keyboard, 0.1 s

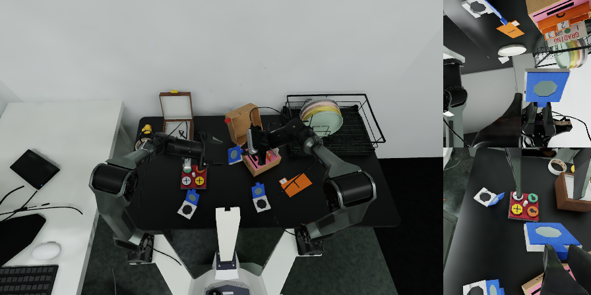R 76 798 459, -70 71 8, -5 -16 99, 15. L -18 813 459, 90 43 8, -1 -16 99, 76. Camera 1078, -1 86 51, 100 1 0

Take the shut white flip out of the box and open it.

R> r1 x15
